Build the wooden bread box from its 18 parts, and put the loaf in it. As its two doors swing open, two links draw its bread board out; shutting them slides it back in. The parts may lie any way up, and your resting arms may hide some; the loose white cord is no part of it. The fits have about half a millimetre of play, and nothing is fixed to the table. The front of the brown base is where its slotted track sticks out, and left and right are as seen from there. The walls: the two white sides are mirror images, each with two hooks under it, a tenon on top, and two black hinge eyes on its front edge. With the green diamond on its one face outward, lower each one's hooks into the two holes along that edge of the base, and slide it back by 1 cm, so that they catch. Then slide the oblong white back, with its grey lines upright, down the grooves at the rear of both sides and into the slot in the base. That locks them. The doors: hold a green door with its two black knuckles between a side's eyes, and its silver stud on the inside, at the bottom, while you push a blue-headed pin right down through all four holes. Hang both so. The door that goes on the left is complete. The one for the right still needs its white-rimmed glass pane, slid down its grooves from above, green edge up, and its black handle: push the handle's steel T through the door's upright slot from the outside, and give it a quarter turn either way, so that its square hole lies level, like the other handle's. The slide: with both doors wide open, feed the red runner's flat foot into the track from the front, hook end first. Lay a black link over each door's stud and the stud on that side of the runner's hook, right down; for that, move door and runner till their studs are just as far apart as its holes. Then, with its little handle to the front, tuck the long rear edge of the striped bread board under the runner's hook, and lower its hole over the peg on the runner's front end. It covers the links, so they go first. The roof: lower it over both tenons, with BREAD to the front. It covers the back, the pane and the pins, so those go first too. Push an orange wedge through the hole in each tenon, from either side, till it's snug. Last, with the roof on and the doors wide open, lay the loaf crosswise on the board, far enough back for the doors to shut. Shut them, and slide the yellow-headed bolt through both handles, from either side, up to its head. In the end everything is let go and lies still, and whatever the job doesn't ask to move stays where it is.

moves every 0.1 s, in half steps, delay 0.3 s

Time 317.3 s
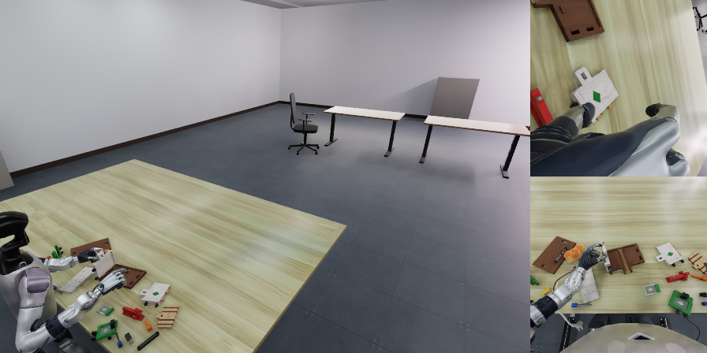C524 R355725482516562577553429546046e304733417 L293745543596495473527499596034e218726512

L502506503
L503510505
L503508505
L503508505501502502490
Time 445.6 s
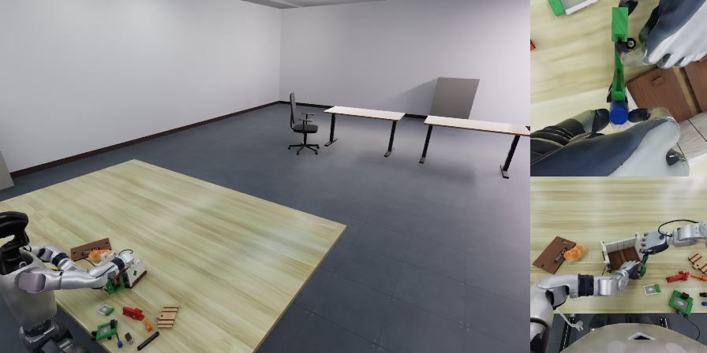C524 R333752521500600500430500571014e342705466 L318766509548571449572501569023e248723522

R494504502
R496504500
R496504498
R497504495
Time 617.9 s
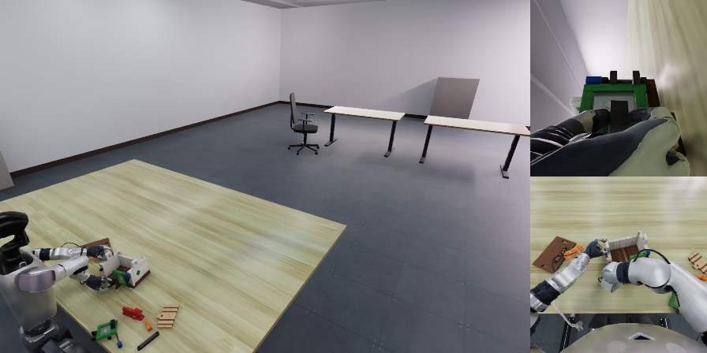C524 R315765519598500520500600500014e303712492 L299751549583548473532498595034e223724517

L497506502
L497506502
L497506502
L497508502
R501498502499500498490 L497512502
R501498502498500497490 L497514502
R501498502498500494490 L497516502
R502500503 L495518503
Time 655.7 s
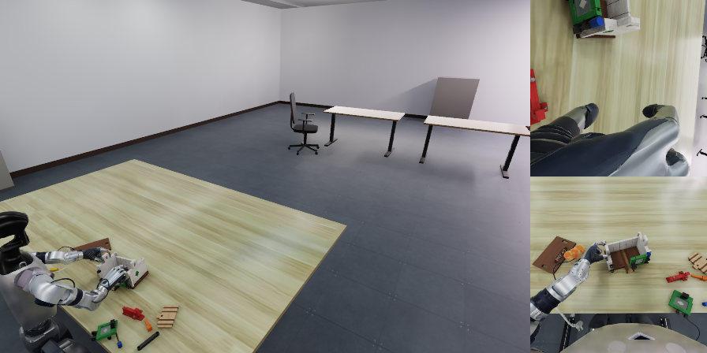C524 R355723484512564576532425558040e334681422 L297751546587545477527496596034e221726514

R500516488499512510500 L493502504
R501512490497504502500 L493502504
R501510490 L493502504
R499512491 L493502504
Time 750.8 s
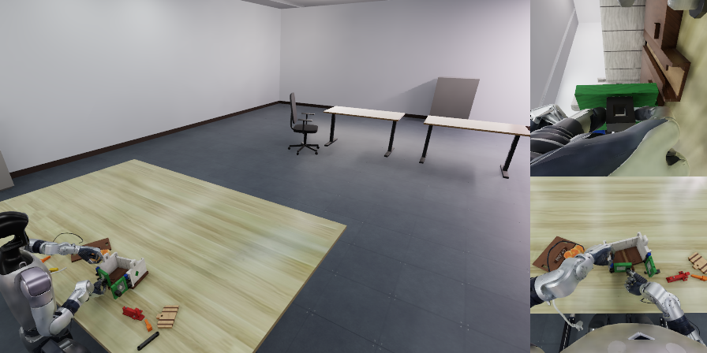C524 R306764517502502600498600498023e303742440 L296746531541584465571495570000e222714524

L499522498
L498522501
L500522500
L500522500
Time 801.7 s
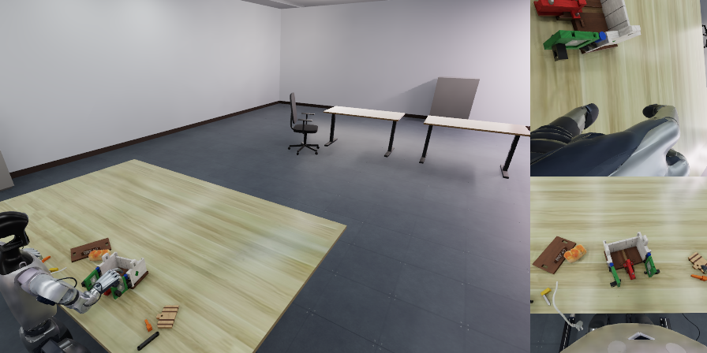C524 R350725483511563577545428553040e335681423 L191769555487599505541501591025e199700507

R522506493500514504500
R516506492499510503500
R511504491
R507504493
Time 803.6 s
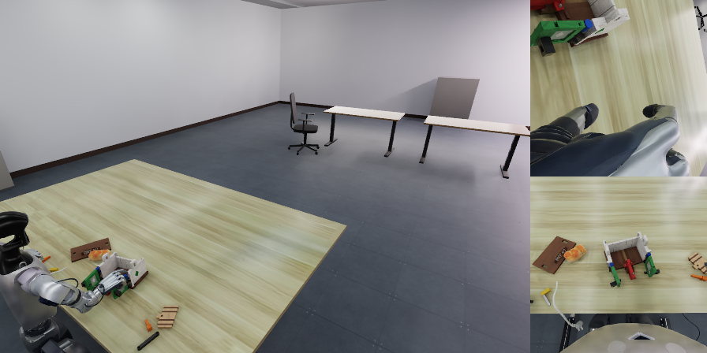C524 R354726482516562577554429546040e336682424 L192771556489599506540499592025e200703507

L499518498
L498520497
L499518498
L498514497
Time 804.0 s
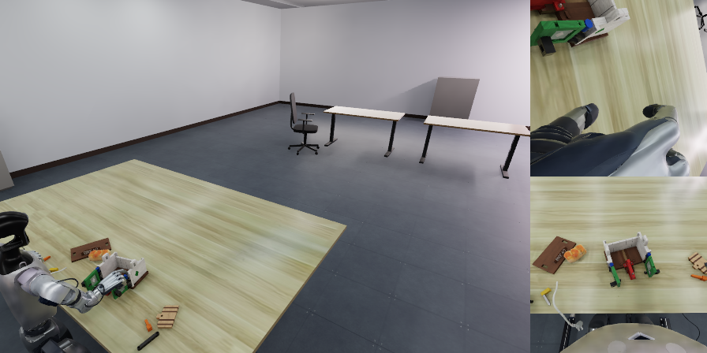C524 R354726482516562577554430546040e336682423 L191775556488599506540500591025e201707507

L500508496
L502504496
L503504498
L503502498
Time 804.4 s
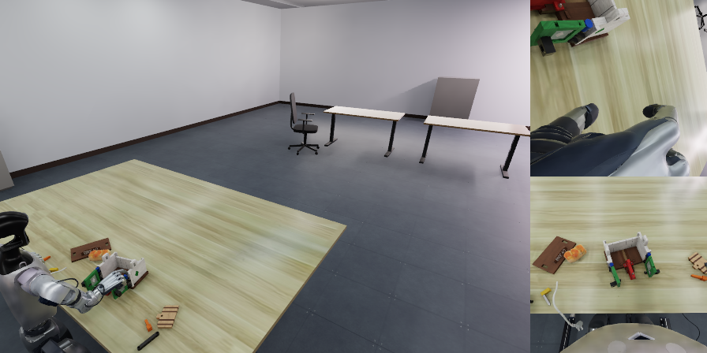C524 R354726482516562577554430546040e336682423 L191777556488599506540500591025e202709507

L503502498
L502502496
L502502499
hold
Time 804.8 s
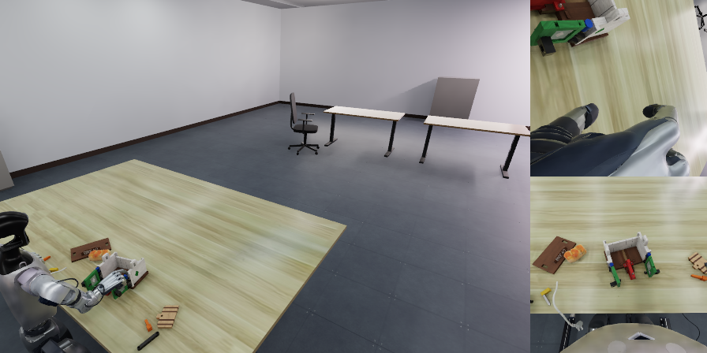C524 R354726482516562577554430546040e336682423 L191777556488599506541500591025e202709507

hold
L502506499500500500492
L499508498500500500492
L500506500500498500480
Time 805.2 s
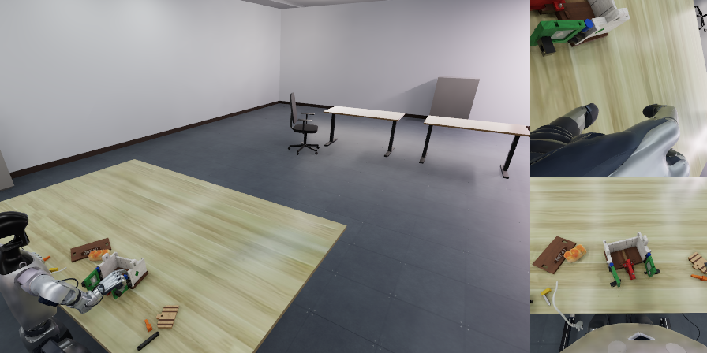C524 R354726482516562577554430546040e336682423 L191777556487599505541500591025e202709507

L501504502500498500484
L503502501500500500489
L503502501499500498490
L503502501499500498490
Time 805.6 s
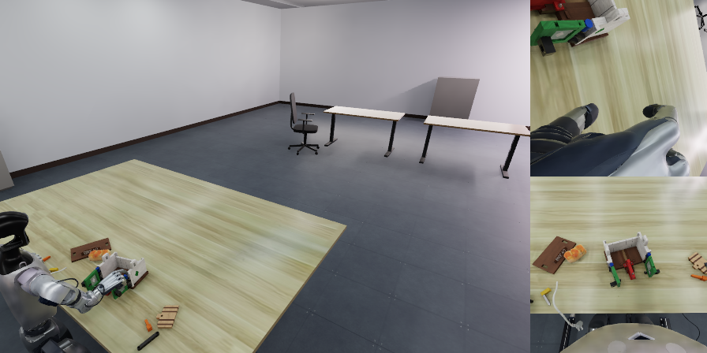C524 R354726482516562577554430546040e336682423 L191778555487599505541501591013e202710507

hold
L502502496
L501502497
hold
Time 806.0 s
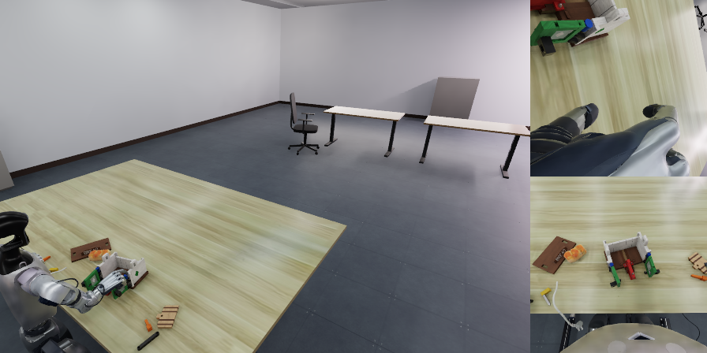C524 R354726482516562577554430546040e336682423 L191778556487599505541500591013e202710507

hold
L504476500
L507452500
L540446510502506499490
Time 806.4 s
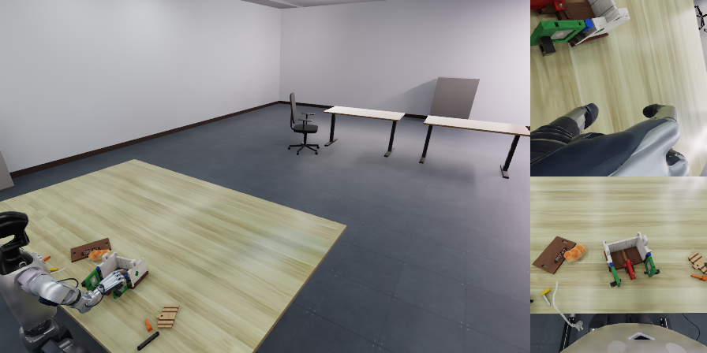C524 R354726482516562577554430546040e336682423 L191778556487599505541500591013e202709507

L569450530508510495490
L567466526507510496490
L566470522505512497490
L569468522504512500490
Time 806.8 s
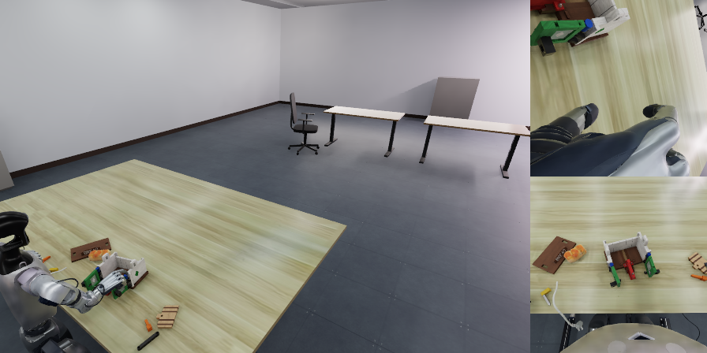C524 R354726482516562577554430546040e336682423 L193772554486599503544504589013e200702507

L579464523504516500490
L558472520506510498490
L561474518506512498490
L568474518504514500490
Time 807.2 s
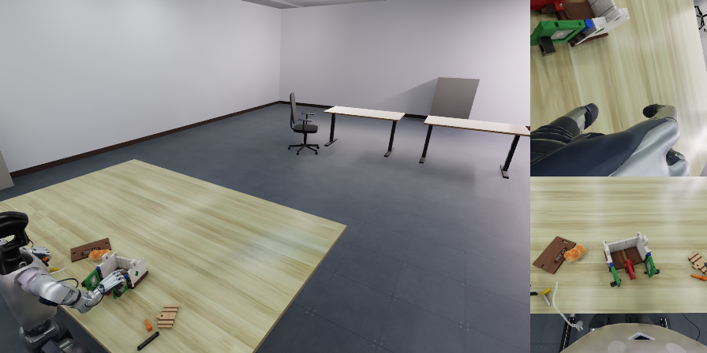C524 R354726482516562577554430546040e336682423 L205767557487599504552503586013e200696508

L585468522504518500490
L560474516504514500490
L562480512506516498490
L570482510507518500490
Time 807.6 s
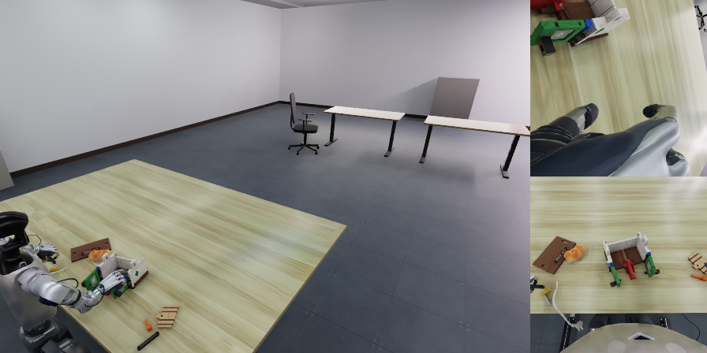C524 R354726482516562577554430546041e336682423 L215764558488599505557503582013e201694510

L589482509506522498490
L564484507506516498490
L563492502506516498490
L569498496506520498490
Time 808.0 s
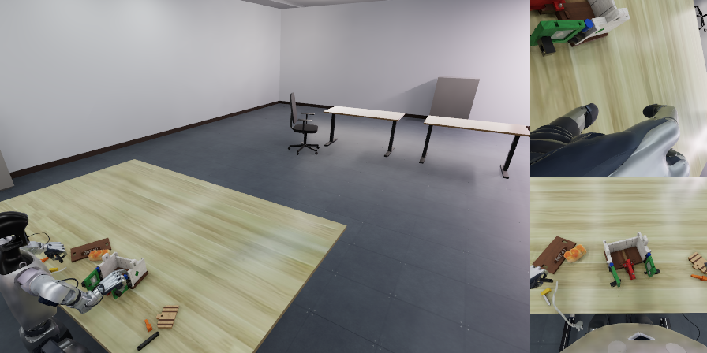C524 R354726482516562577554430546041e336682423 L227763559489599506565503576013e202695511

L588504493506524498490
L559500496506518501490
L557506489506518498490
L560514486506518498490
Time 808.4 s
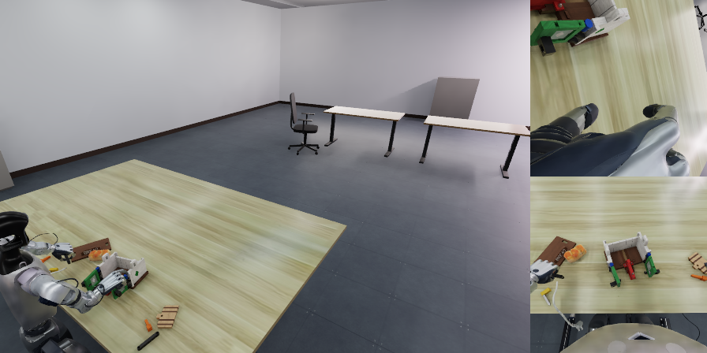C524 R354726482516562577554430546041e336682423 L238763557490599507572502569013e203699512

L574520481505522497490
L555512489506516498490
L541510490507514500490
L535508495507512500490
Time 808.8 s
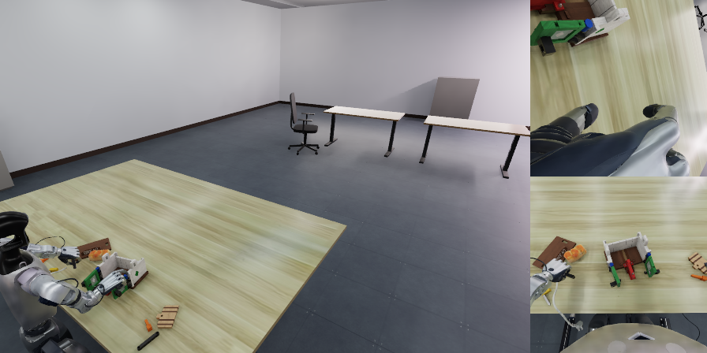C524 R354726482516562577554430546041e336682423 L248768553491599507579503561013e204705513

L537508495508512497490
L531504497508510497490
L528502499505508497490
L524496504505506497490
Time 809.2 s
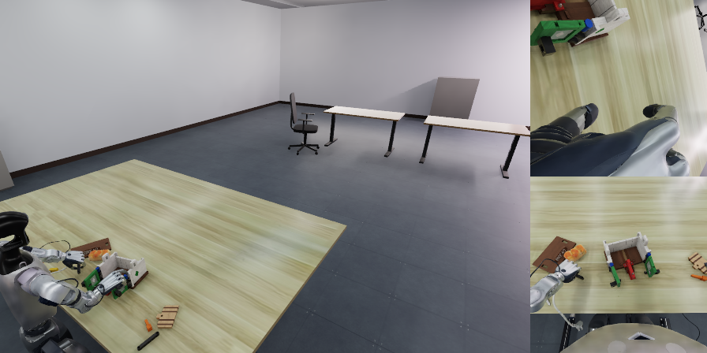C524 R354726482516562577554430546041e336682423 L256772549491599508585503553013e207711514

L524496504505504497490
L523496502505504497490
L523496502507506496490
L522494505507506496490
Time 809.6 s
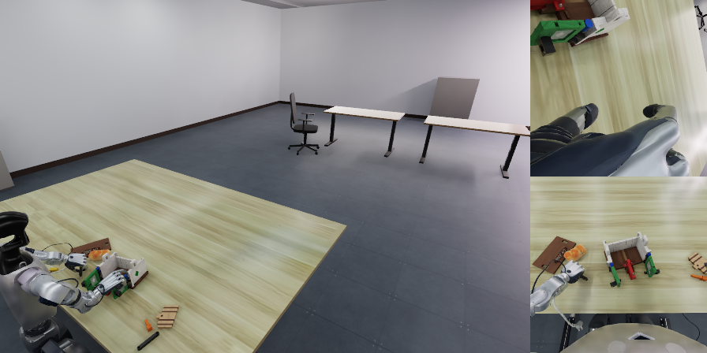C524 R354726482516562577554430546041e336682423 L258774548491599508586504550013e208713514

L519492507507504496490
L517488508507502496490
L514486510507502496490
L512486511507500496490
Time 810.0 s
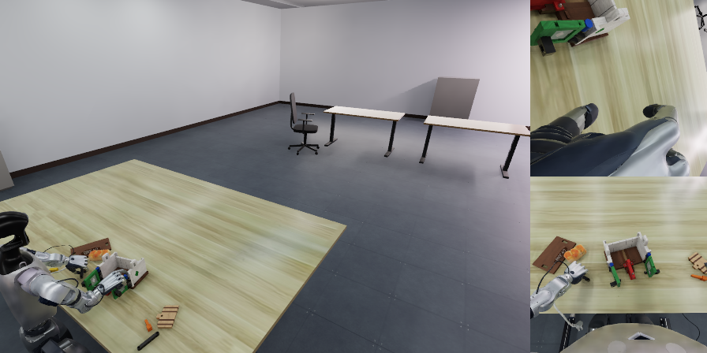C524 R354726482516562577554430546041e336682423 L260776546491599509588504548013e209715514

L514486510506500494490
L514486510506500494490
L513486509504502495490
L510490505
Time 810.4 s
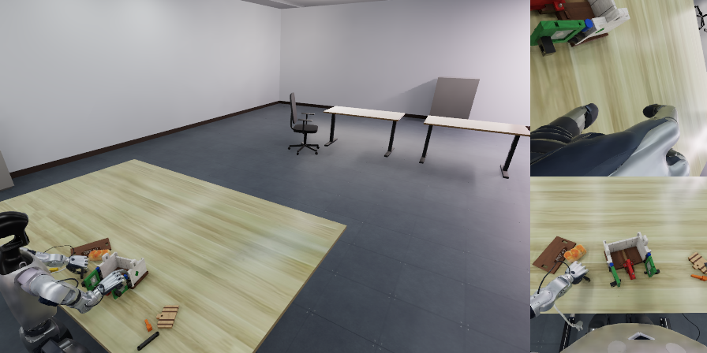C524 R354726482516562577554430546041e336682423 L260776546491599509588504548013e210715514

L506494501
hold
hold
hold
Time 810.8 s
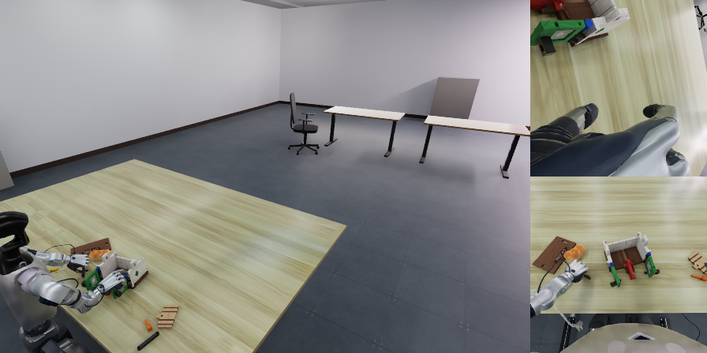C524 R354726482516562577554430546041e336682423 L262775547493599511588501547013e210715514

hold
L497508502
L496514500
L492518503
L496516500
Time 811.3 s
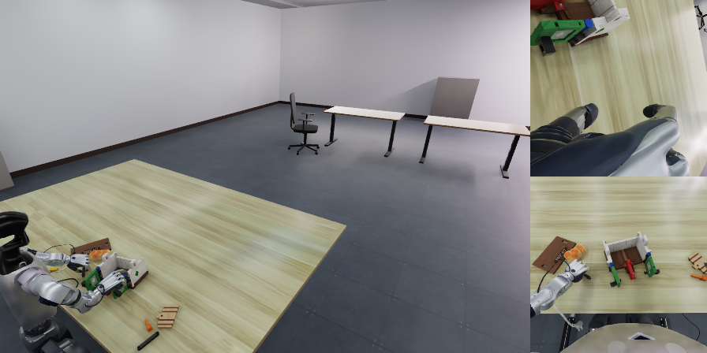C524 R354726482516562577554430546041e336682423 L262774547494599511588500547013e210715514

L494518499
L497518499
L497514499
L497508499
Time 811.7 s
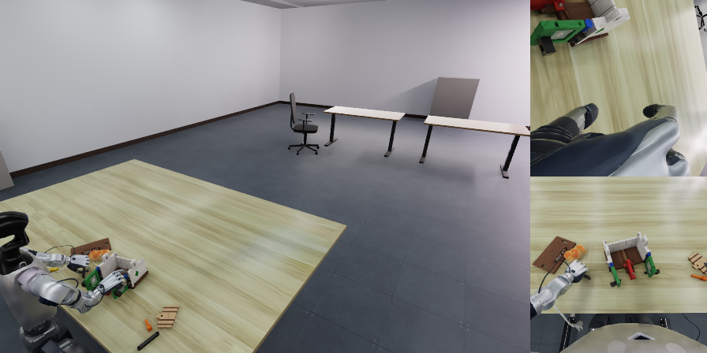C524 R354726482516562577554430546041e336682423 L261776548494599512588500547013e210716514

L499506498
L499506498
L499504498
L498504497
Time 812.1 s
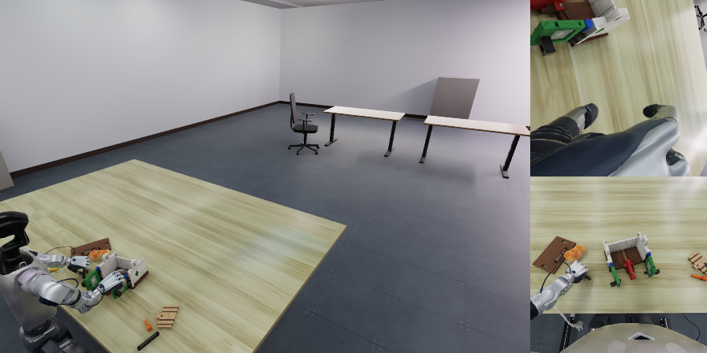C524 R354726482516562577554430546041e336682423 L261778548494599512588500547013e211717514

L498504497
L498504497
L498504497
L498504497
L498504497
L498504497
L499504498
L500500500498500501515
L501496502498500501515
L499496503498500501512
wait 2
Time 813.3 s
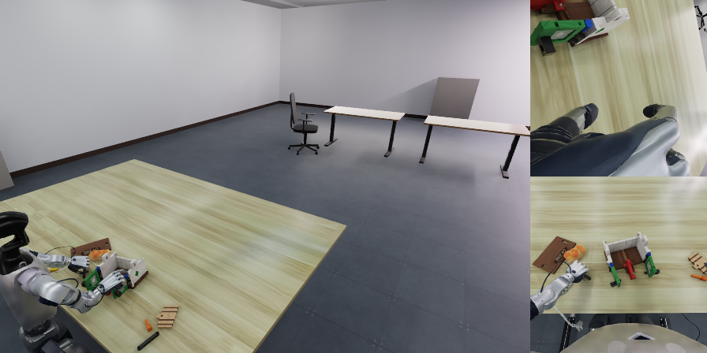C524 R354726482516562577554430546041e336682423 L262777548494599512588500547016e211717514

hold
L499480498
L500462496
L507444496
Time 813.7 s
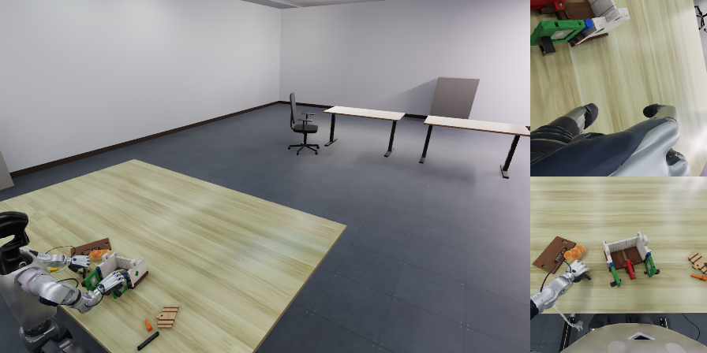C524 R354726482516562577554430546041e336682423 L262777549493599512589500546020e211716514

L512436500502498492500
L505458508491498487500
L502480515483498485500
L501496521478500483500
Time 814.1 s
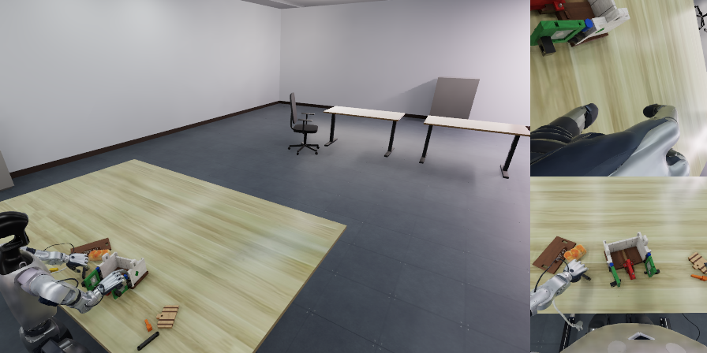C524 R354726482516562577554430546041e336682423 L260771548491599511589503546020e209713515

L500496519486498490500
L497496518488498489500
L497494518487498487500
L498494523484498486500
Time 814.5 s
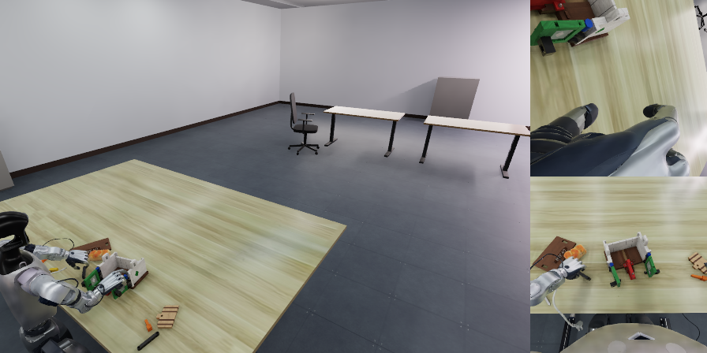C524 R354726482516562577554430546041e336682423 L260770549496600501589503546021e209710516

L499496520484498486500
L501496516489498490500
L502494511496498493500
L504492507
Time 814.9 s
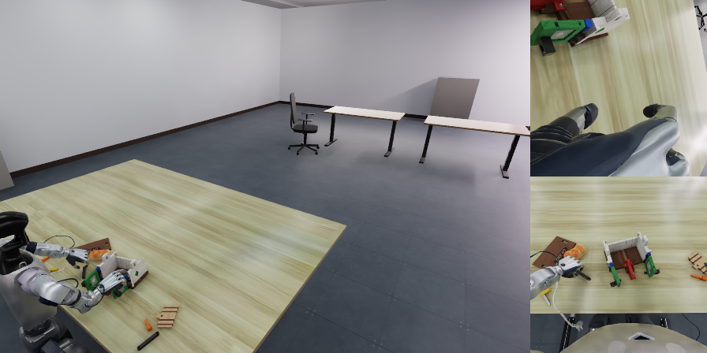C524 R354726482516562577554430546041e336682423 L259770551502600491589503546021e210710517

L506492506
L505492508
L504492507
L504494507
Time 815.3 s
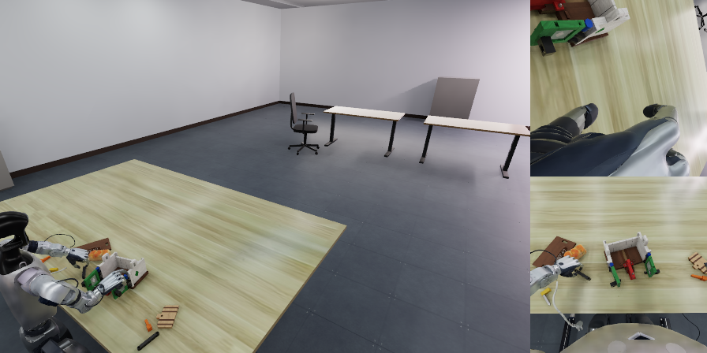C524 R354726482516562577554430546041e336682423 L258770552503599488589503546021e211710518

L503494505
L502496506
L502496503
hold
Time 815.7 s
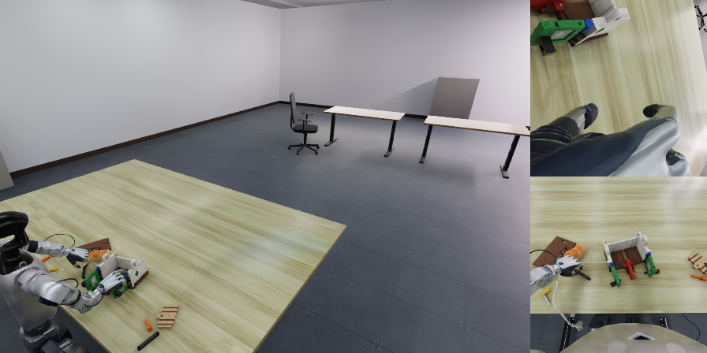C524 R354726482516562577554430546041e336682423 L259770552504599488589502546021e211710518

hold
hold
L500512500
L498522501
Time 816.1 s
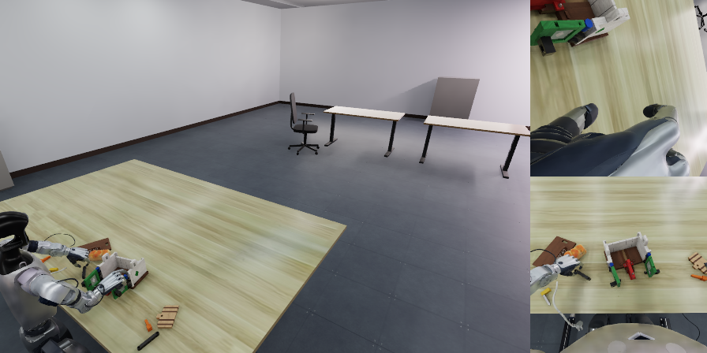C524 R354726482516562577554430546041e336682423 L259770553505599489588501547021e211710518

L496530500
L494530499
L496522498
L496520498
L496520498
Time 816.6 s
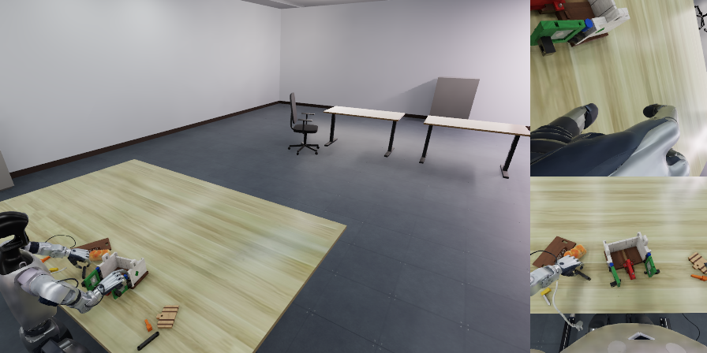C524 R354726482516562577554430546041e336682423 L259773553507599488588500548021e212712518

L498522497
L498522497
L497516495
L497510495
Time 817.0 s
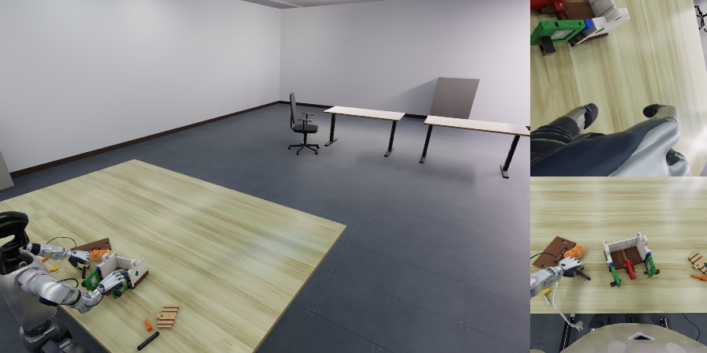C524 R354726482516562577554430546041e336682423 L259775553506599488588500548021e213714518

L498506497
L498506497
L498506497
L498504497
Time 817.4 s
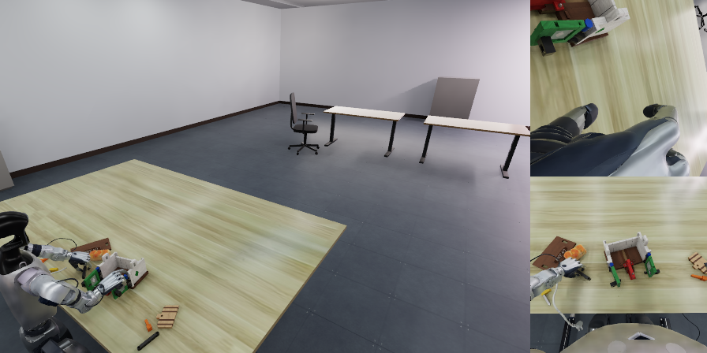C524 R354726482516562577554430546041e336682423 L259777553506599489588500548021e214715518

hold
hold
L499504498498502501493
L499508498498502501493
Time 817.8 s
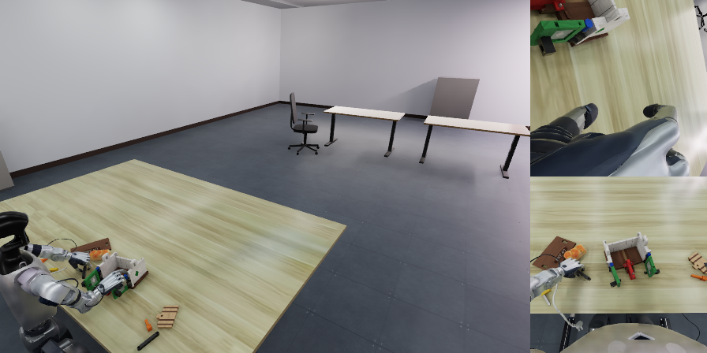C524 R354726482516562577554430546041e336682423 L259777553506599489588500547021e214715518

L499508498500502500481
L496506498500500500484
L499504498500500500490
L499502498498498501490
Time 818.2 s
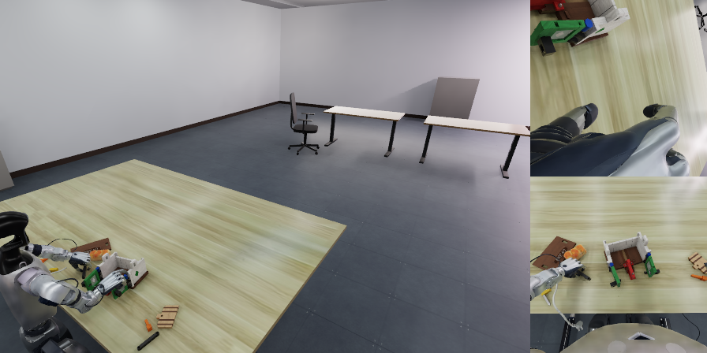C524 R354726482516562577554430546041e336682423 L259777553506599489589500546016e214715518

L499504498499498503490
L499502498
L499502498
L496502498
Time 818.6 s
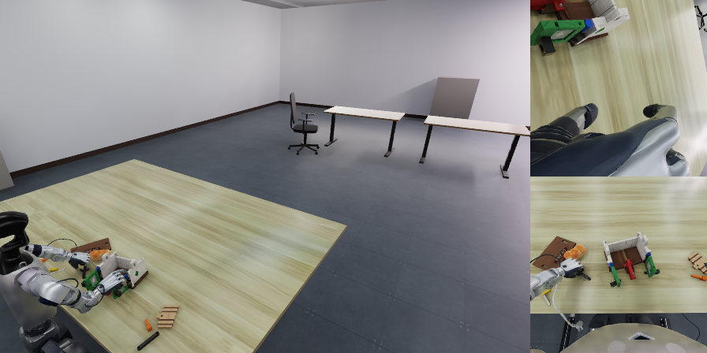C524 R354726482516562577554430546041e336682423 L259778553506599489589500546013e214715518

L496504498
L496502498
L496502498
hold
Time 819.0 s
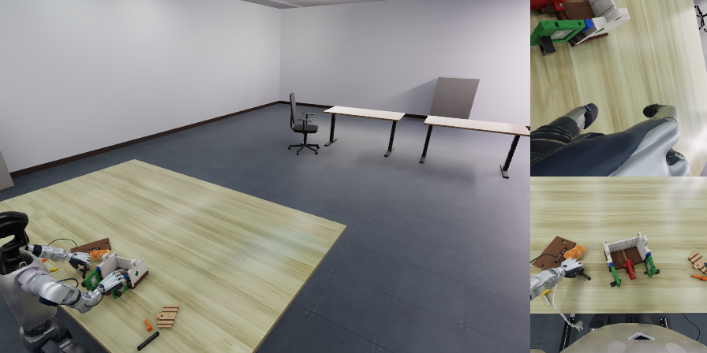C524 R354726482516562577554430546041e336682423 L260778553506599489589500546013e214715518

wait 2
L499478498
L499452498
L504426495
L519406497504500491490
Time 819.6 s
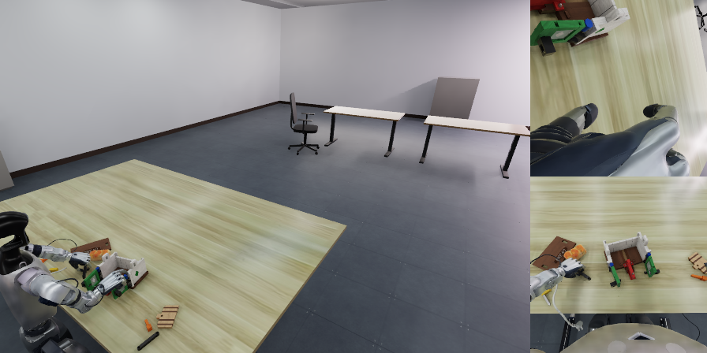C524 R354726482516562577554430546041e336682423 L259777553505599489588501547013e214714518

L541392490502502489490
L560384486502502489490
L587386484501504490490
L600392486501504490490
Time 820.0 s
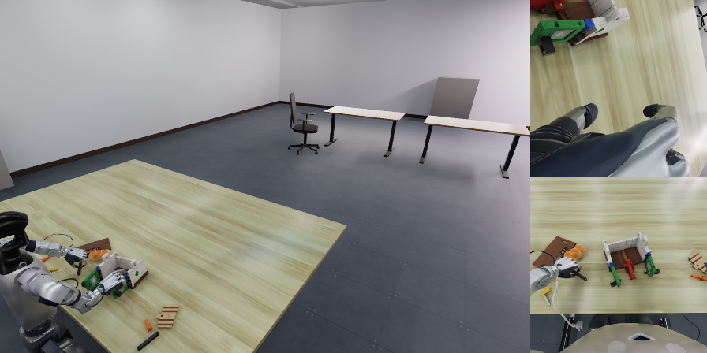C524 R354726482516562577554430546041e336682423 L257766550500599488588506546013e209707517

L610400487501504490490
L606406487500504493490
L606410484501506494490
L604414484501506497490
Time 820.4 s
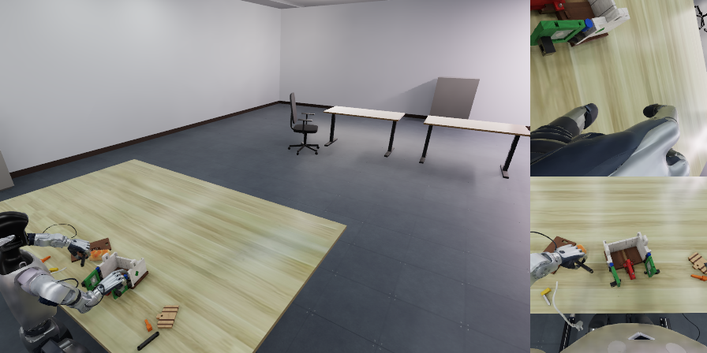C524 R354726482516562577554430546041e336682423 L271749547502599487590504544013e211703520

L593436478501506497490
L583456473501506497490
L572468475502506496490
L573476473507506496490
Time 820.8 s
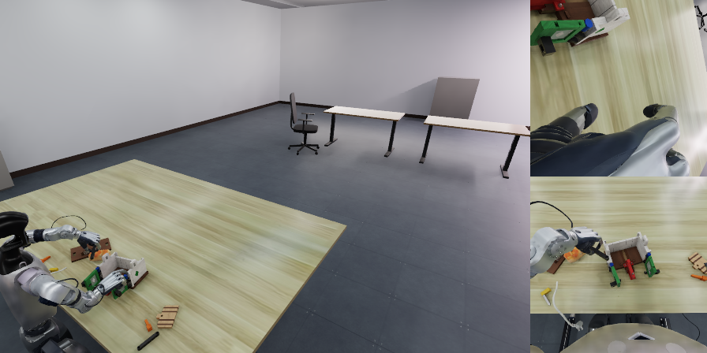C524 R354726482516562577554430546041e336682423 L290736543502599485592504539013e222706526

L572486468508506495490
L573492465508506495490
L573498465508506495490
L573502465508506495490
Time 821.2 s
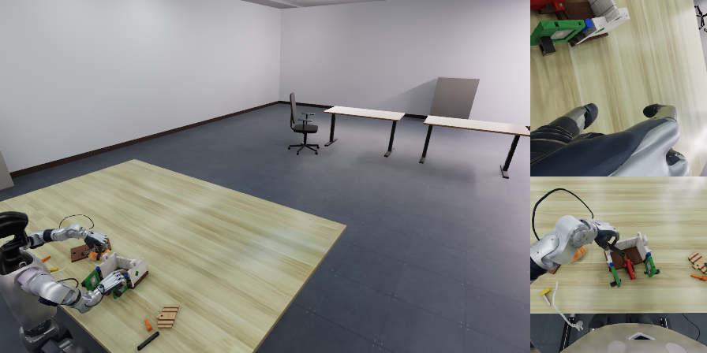C524 R354726482516562577554430546041e336682423 L302735536501599483594505534013e234709530

L571504466510506494490
L561522473509504492490
L551540479509502492490
L544548484509502492490
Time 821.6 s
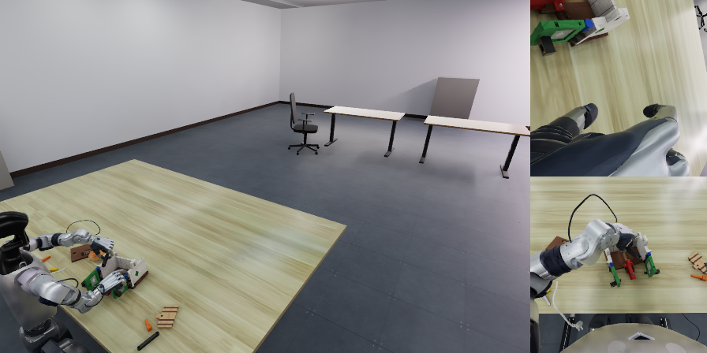C524 R354726482516562577554430546041e336682423 L312737528500599484595505530013e244712529

L534554490507502493490
L527560497507502493490
L521558499507502493490
L519534500507502493490
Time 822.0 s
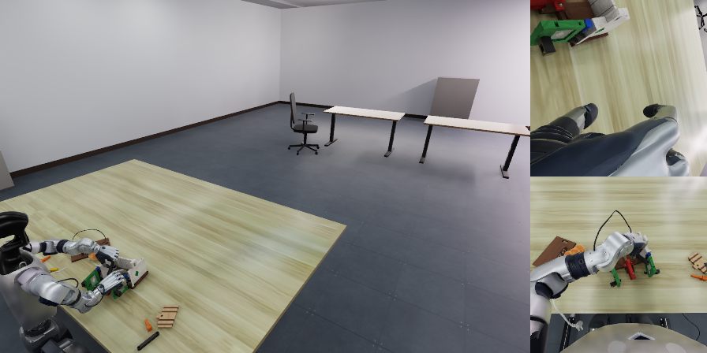C524 R354726482516562577554430546041e336682423 L318747523500599485596505529013e251716526

L520524501507502493490
L520520501506504491490
L517522501506502491490
L518514498506504491490
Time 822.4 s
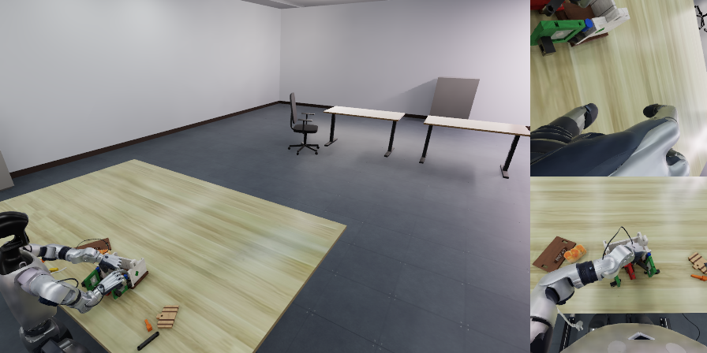C524 R354726482516562577554430546041e336682423 L319758522499599485595505530013e252721523

L517508501506502491490
L519504500505504492490
L514506500504504495490
L515502502506504494490
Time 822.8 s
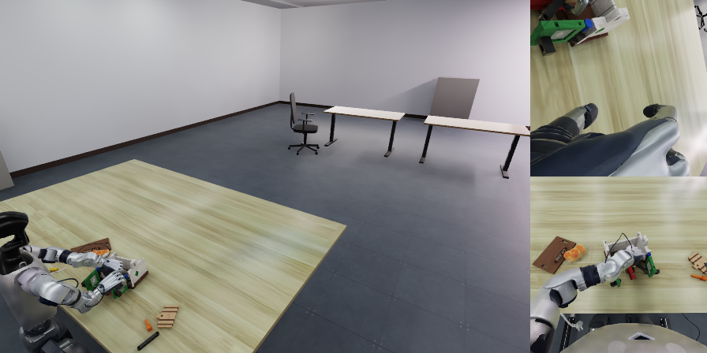C524 R354726482516562577554430546041e336682423 L320764522500599486595504530013e252723521

L516502499505502492490
L516500499505502492490
L516494499505502492490
L514488500504504495490
